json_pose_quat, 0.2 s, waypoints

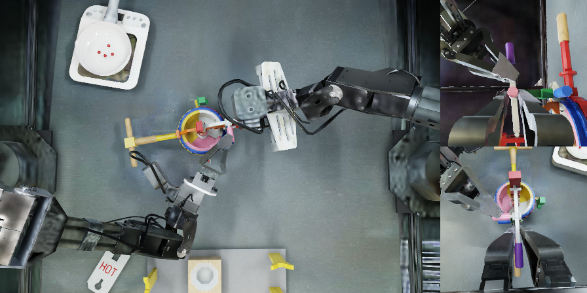R 98 -37 142, -11 63 -77, 98 18 0, 5. L 59 -10 139, 91 -42 -1, 0 1 -100, 10. Camera 0 7 849, 7 0 -100, 0 -100 0
{"right": {"position": [0.098, -0.037, 0.142], "rotation": [0.259, -0.604, -0.721, -0.218], "gripper": 0.005}, "left": {"position": [0.059, -0.010, 0.139], "rotation": [0.383, -0.381, 0.598, -0.592], "gripper": 0.010}}

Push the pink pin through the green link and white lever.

{"right": {"rotation": [0.260, -0.604, -0.722, -0.217], "gripper": 0.000}, "left": {"position": [0.064, -0.010, 0.140], "rotation": [0.385, -0.384, 0.596, -0.590], "gripper": 0.000}}
